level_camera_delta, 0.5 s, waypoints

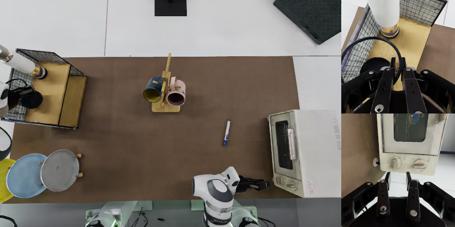R 442 771 -207, 98 19 -1, 19 -98 3, 35. L -546 605 189, -15 82 54, 96 0 26, 11. Camera 882, 1 99 15, 100 -1 0

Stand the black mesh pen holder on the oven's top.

R499500501501500500501 L500476495501499500489
